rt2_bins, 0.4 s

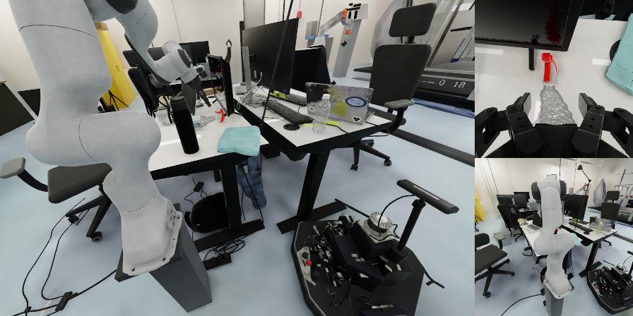R 582 -315 140, 4 -41 -91, -100 -7 -1, 60. Camera -409 -209 413, 79 -20 -57, -30 -95 -8

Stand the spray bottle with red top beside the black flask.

0 128 124 118 128 128 128 73
